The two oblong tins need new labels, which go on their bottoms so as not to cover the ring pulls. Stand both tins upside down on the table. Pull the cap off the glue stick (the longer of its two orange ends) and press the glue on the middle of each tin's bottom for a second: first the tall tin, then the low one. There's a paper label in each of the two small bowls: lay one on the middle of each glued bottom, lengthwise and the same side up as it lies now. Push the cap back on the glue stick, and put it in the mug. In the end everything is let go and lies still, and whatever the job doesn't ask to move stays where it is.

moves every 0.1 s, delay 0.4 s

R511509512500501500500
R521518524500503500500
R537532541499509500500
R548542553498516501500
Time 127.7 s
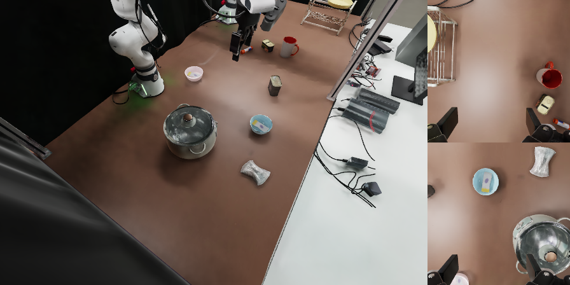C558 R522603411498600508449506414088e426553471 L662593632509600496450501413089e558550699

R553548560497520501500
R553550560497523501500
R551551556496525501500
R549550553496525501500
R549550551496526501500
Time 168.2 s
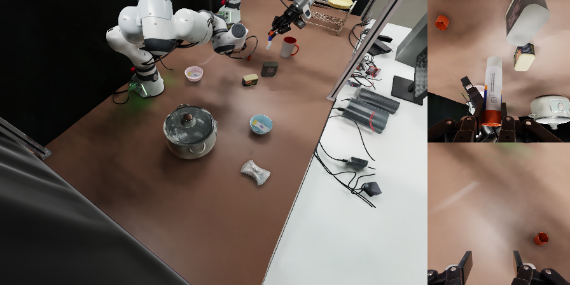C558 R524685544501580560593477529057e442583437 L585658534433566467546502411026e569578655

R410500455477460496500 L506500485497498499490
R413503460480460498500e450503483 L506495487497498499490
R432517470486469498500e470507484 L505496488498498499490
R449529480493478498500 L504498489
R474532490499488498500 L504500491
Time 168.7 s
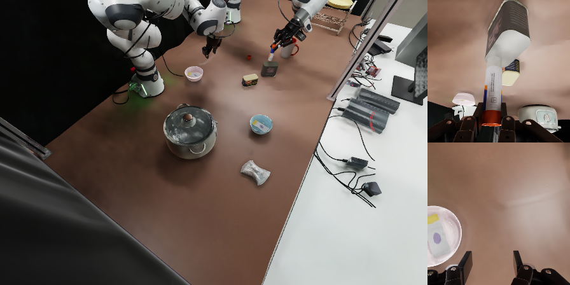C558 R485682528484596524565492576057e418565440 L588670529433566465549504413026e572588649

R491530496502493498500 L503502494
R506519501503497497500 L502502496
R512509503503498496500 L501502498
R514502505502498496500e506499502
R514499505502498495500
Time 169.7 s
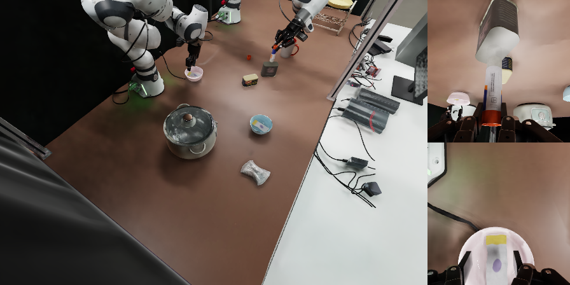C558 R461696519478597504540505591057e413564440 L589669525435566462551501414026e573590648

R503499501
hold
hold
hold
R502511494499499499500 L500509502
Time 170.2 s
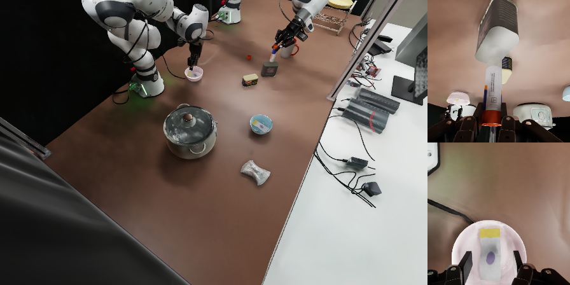C558 R465695520481598506540503592057e413564440 L589669525435566462551501414026e573590648

R506521488 L501518503
R504527488 L501525503
R502529491 L501530502
R500526495 L500523502
R500522497497499499500e523495518 L500514501
R500520496497499499500e521497515 L501510502498501499490
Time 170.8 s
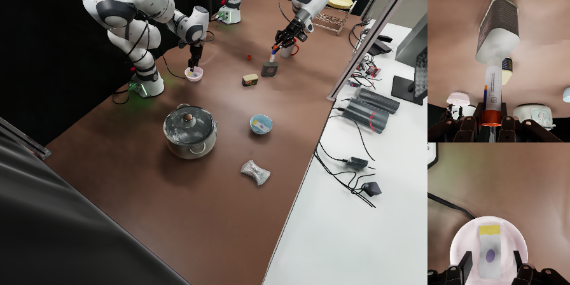C558 R466699518481598506540502592057e416564442 L589671526435566463551502414026e573590648

R499518497 L501510502498501499490
R498512499 L501510502498501499490
R498507500498503500500 L501510502498502499490
R498503500498503500500 L501510502
R499501500498503499500 L501510502
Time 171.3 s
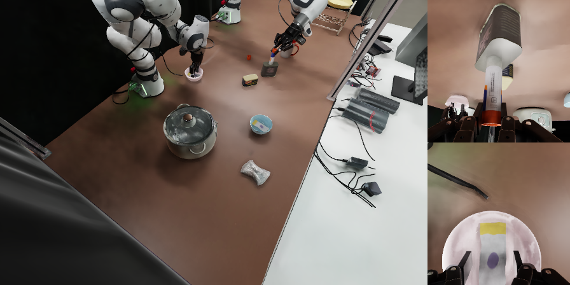C558 R466708517481598505537502593057e423562446 L589674526434566463552503415026e574592647

R498501500498503499500 L501510502
R498501500498503500500 L501510502
R497501501 L501510502
R497500501 L501510502
R497500500500500500460 L501510502
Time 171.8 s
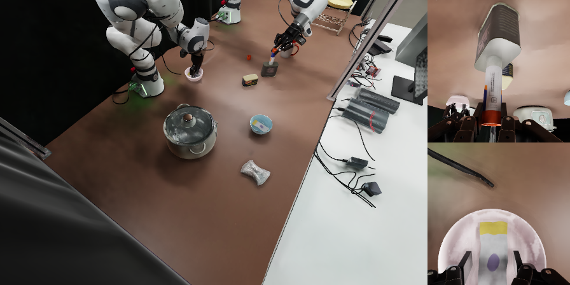C558 R466710516482598505538503593057e425562448 L589674526434565462551502414026e574592648

R498500500500500500460 L501510502
R498500500500500500460 L501495502
R498500500500500500460 L501480502
R498500500501500500465e499505492 L485465491
R498500500501500500465e499505491 L469450481
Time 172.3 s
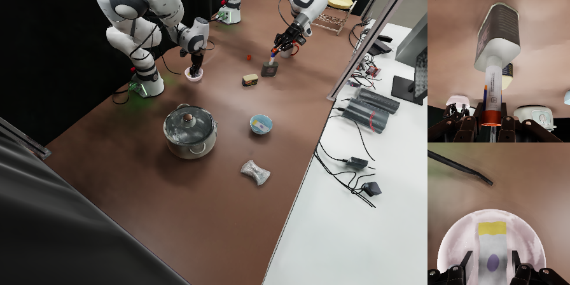C558 R466710516482598504539504592044e426562449 L589674526434565462551501414026e574592648

R497494500501500500465 L448452467
R496488499 L433460457502501498490
R495480499 L426481453502501498490
R495475499 L427498453503501498490
R495462500 L444517460503500498490
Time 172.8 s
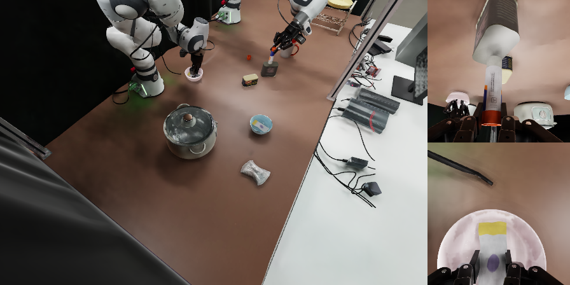C558 R466710516482598503539504592035e424562448 L584668521433564461550500413026e571591647

R495450501502501503490e456527450 L460530467503500499490
R496449502503501503490e458530450 L482532479
R497452503504501503490 L497528487
R498465504504501503490 L504513492
R498476503504500503490 L505498493
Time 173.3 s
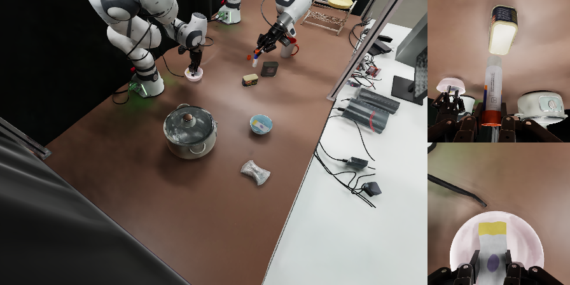C558 R465702515484599500539506592035e417563444 L556669507433564463548500412026e563594641

R498484501503500503490 L503488494
R498488500502500503490 L502484495
R499490499 L502485496
R499490498 L501487497
R500491498 L501490498
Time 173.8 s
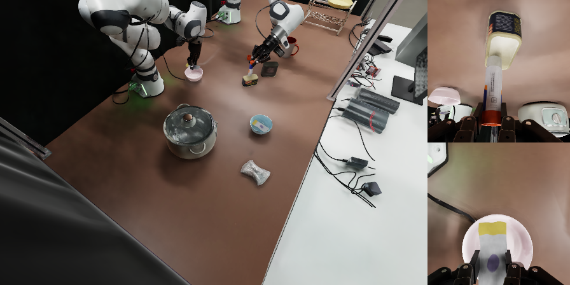C558 R465692516484599503539504592035e408568435 L554680505433565463549501413026e562602638

R501493498 L499493500
R501496499 L498497502
L498500503
L499502502
L500502501
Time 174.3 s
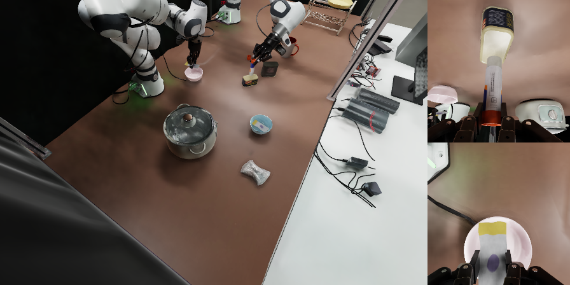C558 R464690516482598504540504591035e407569433 L555676503434566462550500413026e562602638

L500501501
hold
hold
hold
hold
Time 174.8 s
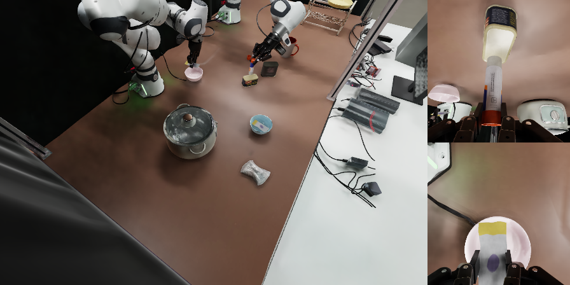C558 R464689516481598505539503592035e406570432 L555676503434566464549501413026e562603638

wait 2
L501509500
L502518499499500501490
L502526499
L501530498
L501522496
L501512494497500499490
L501511495497500498490
L501511496497500498490
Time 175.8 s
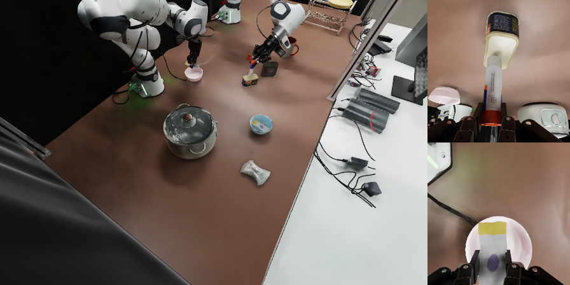C558 R464690516481598504539504592035e406570432 L555682505433566465549504413026e562604637

L501511496497500498490
L501511496
L502511496
L502511496
R510484502499504499490 L502511497
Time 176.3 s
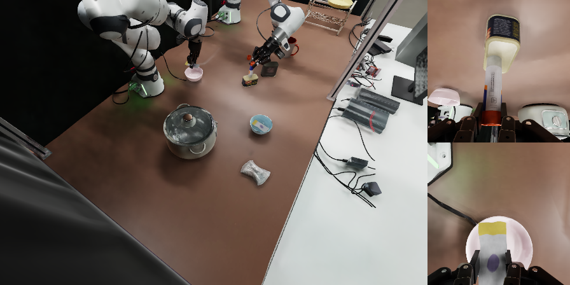C558 R464690516481598504539504592035e407570432 L555682504432565465548503413026e563606637

R518467503499507499490 L502511497
R538458504496521497490e502500501 L502511497
R553456503494534496490e509492510 L502511498
R561463503493543496490 L502511499
R564471502492547497490 L502511499
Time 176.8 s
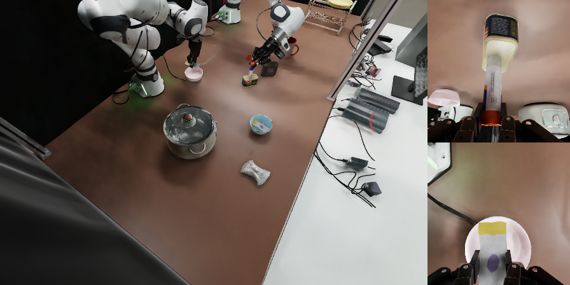C558 R466687517481598505541503591035e407569433 L555682504432564464548501412026e563606637

R566479502491548497490 L502494499
R570485502490549496490 L502478500
R573491503491550496490 L503458519500505499490
R576495501492551496490e531470565 L502439540501510499490
R577497500492552495490e530474569 L503435570502516499490
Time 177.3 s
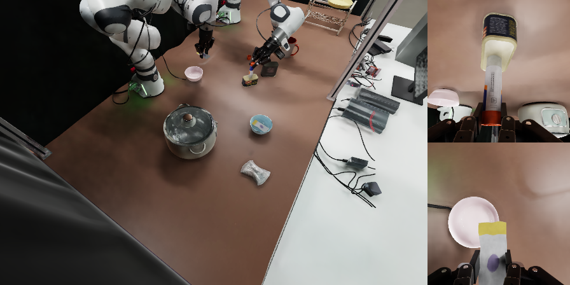C558 R487673519489599508578504562035e411565439 L555682503433564464548501412026e563605637

R578497499493552495490 L504440595503519499490
R577498498494552495490 L504456613503521499490
R578498497495552495490 L502470623504522500490
R578498495495552494490 L498486627504522501490
R577498496496552494490 L496495626503522501490
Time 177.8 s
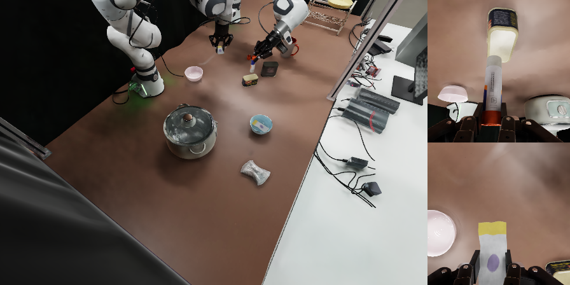C558 R512670523496600508600503505035e422556458 L557670512430565470538498408026e564596642

R573500497499552495490 L494509616502520502490
R570507497501552496490 L494518607502519502490
R569517496504551497490 L493524581502513502490
R568527497506551499490 L493525557501509502490
R568536498508551499490 L493520535501505501490
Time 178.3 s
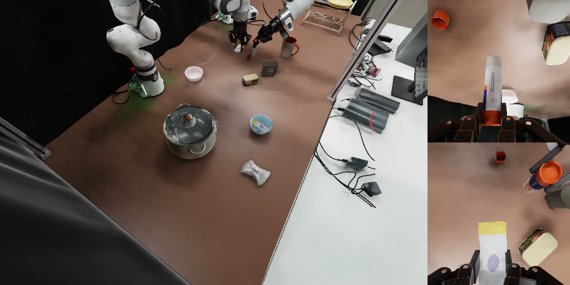C558 R540667526508600505583496445035e435555475 L561670549426566491512499401026e567578653

R569542499509550500490 L496516520
R568553499508544500490 L498506512
R568561499507537501490 L499498508
R553565497504525502490 L499492507
R539566495502516503490e544552509 L499489506
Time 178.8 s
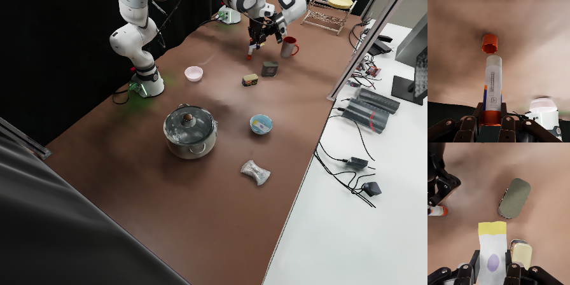C558 R566666527519598504535497406035e449564478 L560684567423564500500500400026e568574657

R522555492500509503490e530538506 L499489506
R511542490498506503490 L499489506
R503530489498505503490 L499489506
R500525488497505503490 L499490506
R497524487497504503490 L498492507
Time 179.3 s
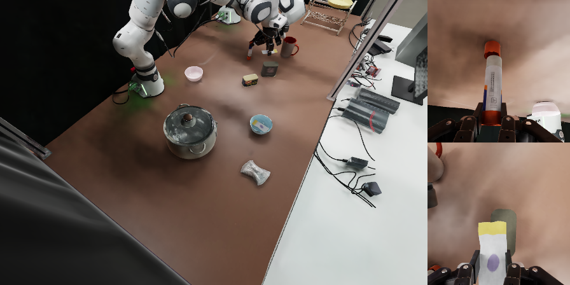C558 R585679529522597506507505400035e464577480 L560686568423564500500500400026e568575657

R495527486497504503490 L498495506
R494525488497503503490 L498498505
R495519492498502503490 L499500503
R496510496
R498501499
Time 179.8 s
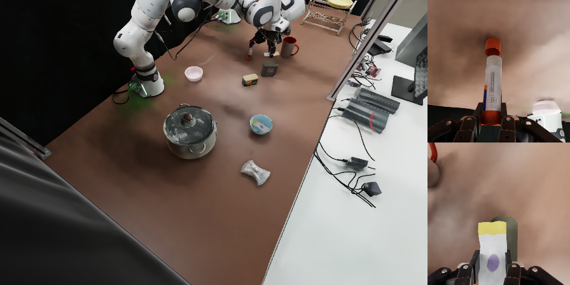C558 R587682528522597505504505400035e467581481 L560683569424565500499500400026e567574658

R499496500
R500495500
R499496499
R498497499
R498498499 L501500498
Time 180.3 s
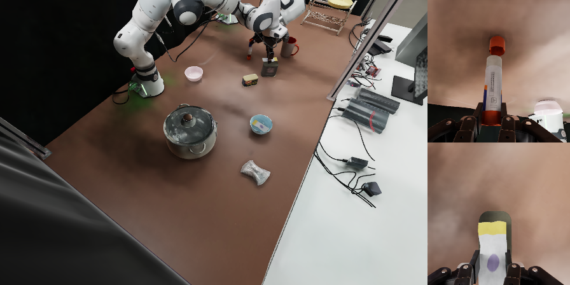C558 R586687527520598504502504400035e468584481 L560684570424565501499501400026e567573659

R498498499 L501500498
R498498499 L501500498
R498498499 L501500497
R498499500 L501500497
L500501498
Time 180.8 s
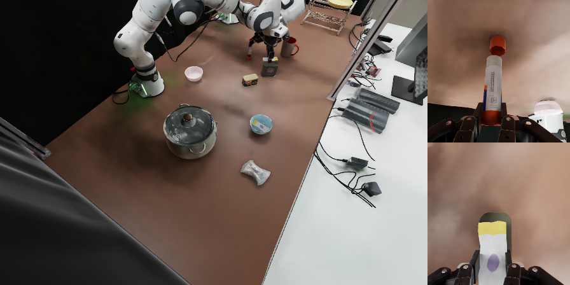C558 R586687527520598503502503400035e468583481 L560683570424565501499501400026e567573659

R498500500 L500501498
R498501500 L500502499
R498501500 L500502499
R498501500 L500502499
R498501500
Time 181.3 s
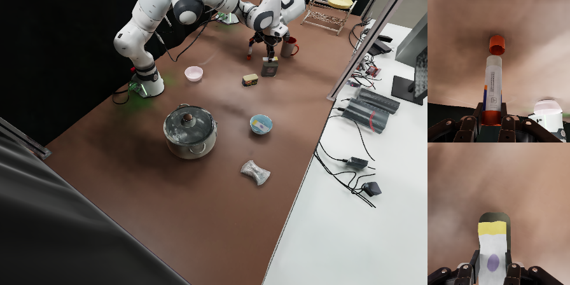C558 R586686526520598503502503400035e468583481 L560683570424565501499501400026e567573658

hold
hold
hold
hold
hold
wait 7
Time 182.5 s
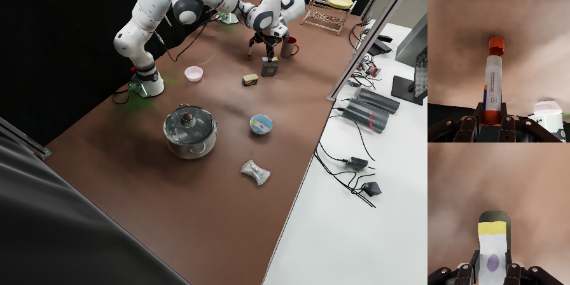C558 R585687526519598503502503400035e468583481 L560684569424565501499501400026e567573658

R507505502
R514510501500501500490
R516515501
R517521501
R516519502
R515516502
R515510502
R515507502
R514506501
R514506501
R512506501499500499522
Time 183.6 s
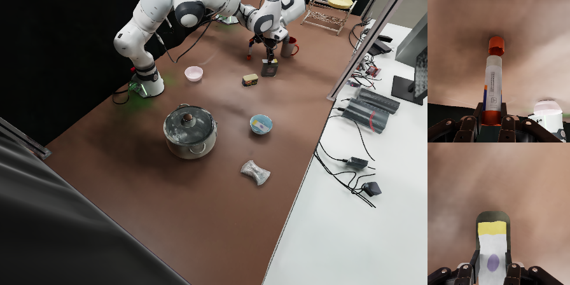C558 R586690526518598504501504400035e470586481 L560684569424565501499501400026e567573658

R509504501499501500522
R506501499500501500522
R503499498500501500515
R500481497500501501506
R497464496
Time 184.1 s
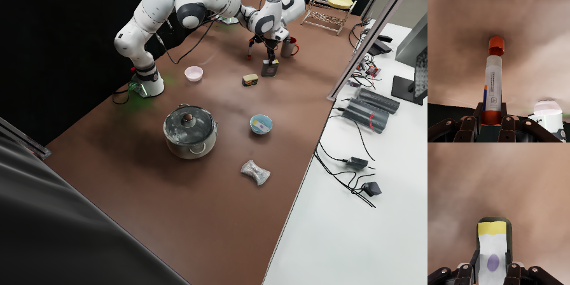C558 R589692527519598503502503400042e471588482 L560684569424565501499501400026e567573658

R490450475500504502500
R481441455501507503500
R472448431503511505500
R464459415504513506500
R457475408504515507500
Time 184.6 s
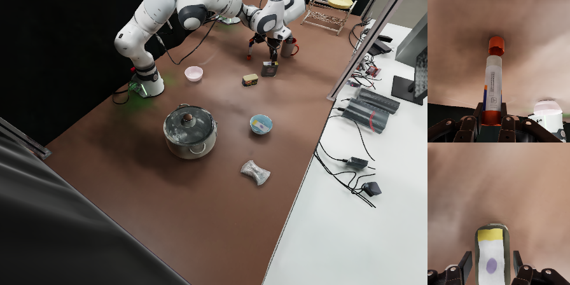C558 R592687525520598502499502400057e470587481 L560684569424565501499501400026e567573658

R453486409504515508500
R452493413503515508500
R453496417503515507500
R454499418503515507500
R455501417503516507500
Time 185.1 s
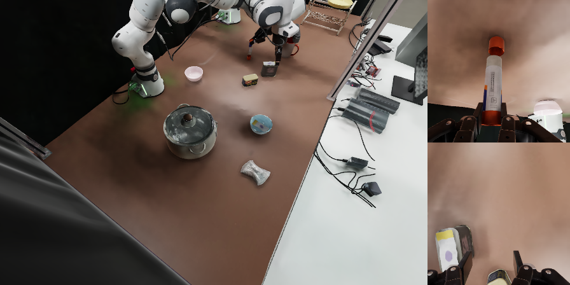C558 R588672493516599501480504402057e462578472 L560684569424565501499501400026e567573658

R457504416502516507500e477484486
R458507416502516506500e481488487
R460511418502516506500
R462514420502516506500
R465521422502516506500
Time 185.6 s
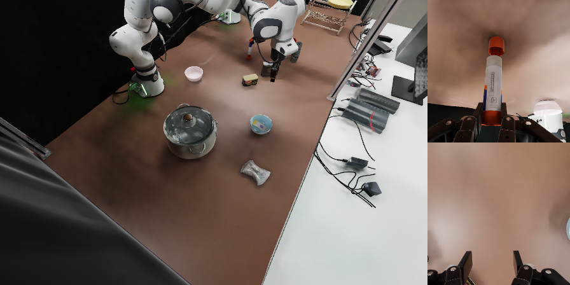C558 R576672457509600500458504409057e455574461 L560684569424565501499501400026e567573658

R469527423503516505500
R478541441504512503500
R485552458504509502500
R493552481504505501500
R501546496503502499500
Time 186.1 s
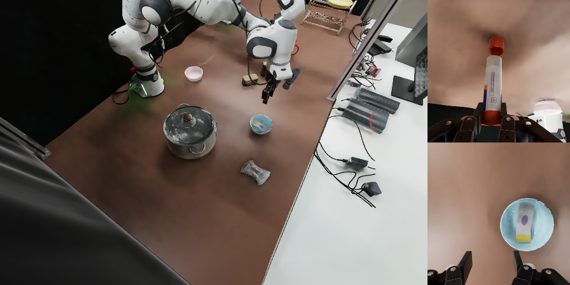C558 R563678422501600497439498421057e452576454 L560684569424565501499501400026e567573658

R505528502502501498500
R505513502
R505503500
R504499499
R502499499
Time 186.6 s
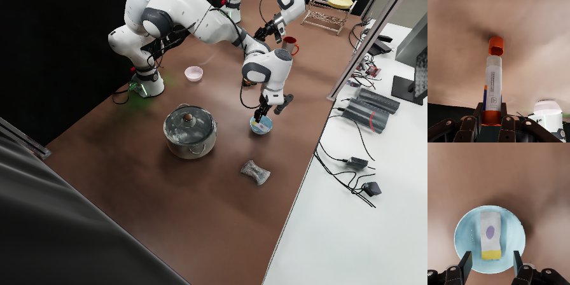C558 R558695412497600501434499425057e454582448 L560684569424565501499501400026e567573658

R500501500
R499502501
R497502501
R497502502
R496502502
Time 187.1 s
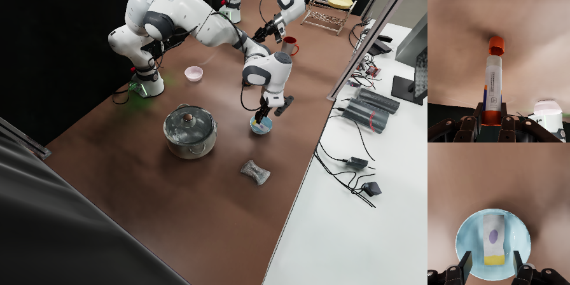C558 R560695411499600501434500425057e455584448 L560684569424565501499501400026e567573658

R497500502
R497499501
R498498500
R498497500
R498497500
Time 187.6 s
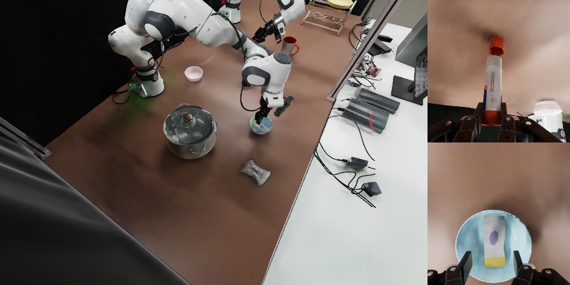C558 R560696412499600501433500425057e455584448 L560684569424565501499501400026e567573658

R498497500
R499498501
R499498501
hold
hold
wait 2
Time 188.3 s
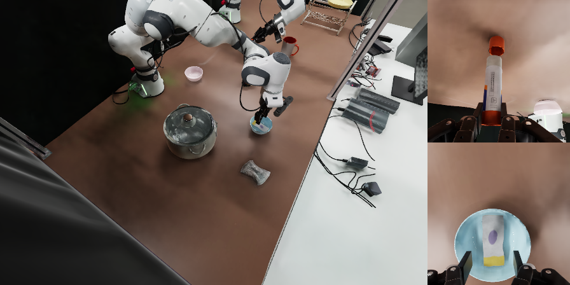C558 R559696411499600500433500426057e455584448 L560683570424565501499501400026e567573658

hold
R504513499502499500500
R507525497
R507535498
R508542498
R507539497
R507532496
R507521494
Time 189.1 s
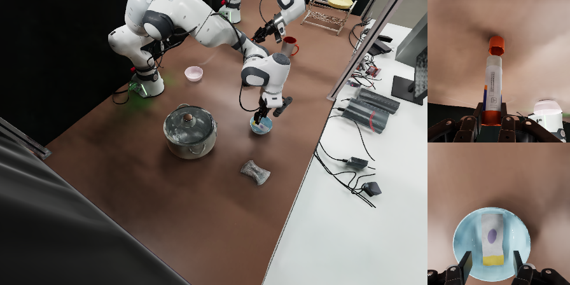C558 R559699412498600501433500426057e455585447 L560683570424565501499501400026e567573658

R508512494
R508506493
R508505493
R508505493
R508505494
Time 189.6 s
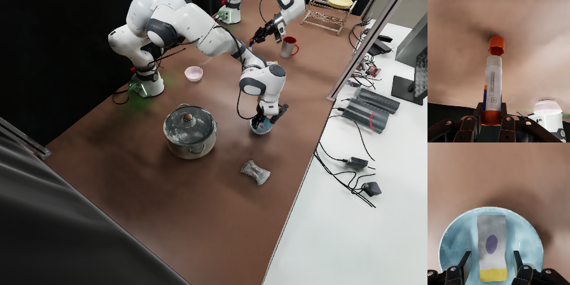C558 R558709413499600504433502426057e457589445 L560683570424565501499501400026e567573658

R508505495
R506505496
R504504498500499500460
R502502499501499500460
R500500500501499500460
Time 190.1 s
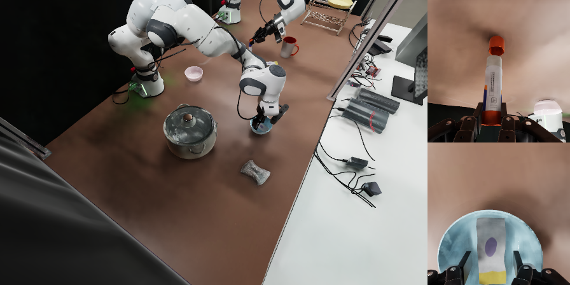C558 R559709412499600502433501426057e457590445 L560683570424565501499501400026e567573658

R499499500500499501460
R498498501500500501465
R498498501500500501465
R495485502501500501465
R493472503
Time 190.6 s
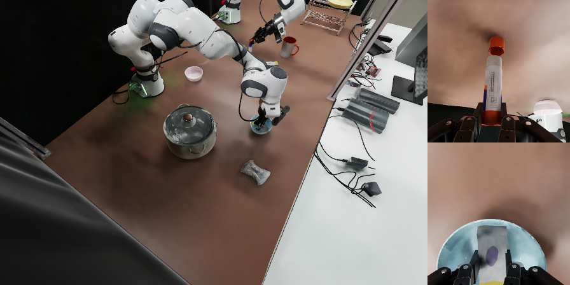C558 R561710411500600502434501425035e458592445 L560683570424565501499501400026e567573658

R488454508501499501490
R484439514501497501490
R478433538502489501490
R470434560502481501490
R464446580502475502490
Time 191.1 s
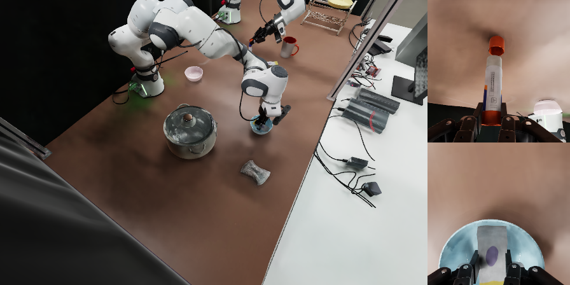C558 R562706410500600501434501425035e457589446 L560683570424565501499501400026e567573658

R459458591501472502490
R457470595500470502490
R457478595500470502490
R460485593500470501490
R464490591500470499490
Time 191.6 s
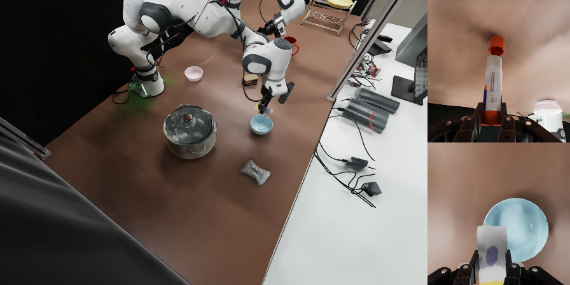C558 R561685428501600501453502412035e451575453 L560683570424565501499501400026e567573658

R469497590499470498490
R472502589499470498490
R477510589499470498490
R482516587499469498490
R492528572498475498490e513504518
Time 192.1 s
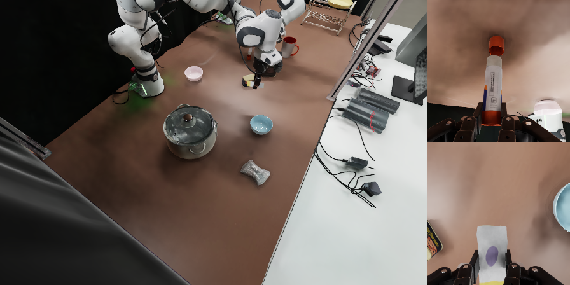C558 R553679465498600502492502400035e445564464 L560683570424565501499501400026e567573658

R500538559498480498490e523514511
R507541536499488498490
R512542519501494499490
R512529505
R512516500
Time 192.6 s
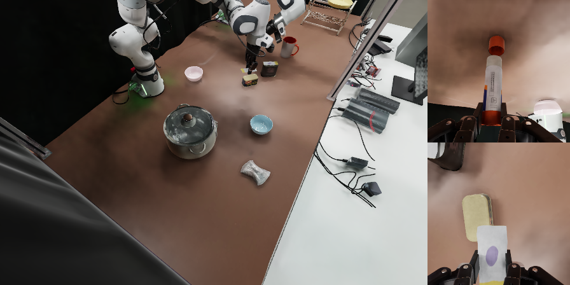C558 R549684497498600499528500404035e446563471 L560683570424565501499501400026e567573658

R509506501501502497490
R507500503500501497490
R504498503
R503499503
R501499503
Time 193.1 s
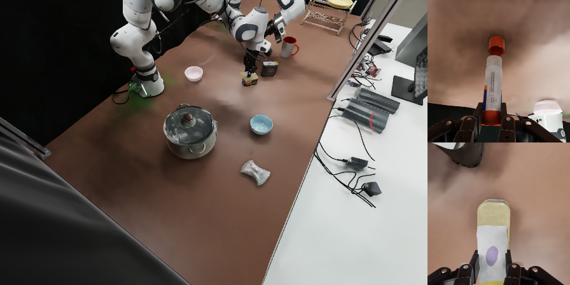C558 R551695501497600500533501406035e453568472 L560683570424565501499501400026e567573658

hold
hold
R498501500
R497501500
R497501500
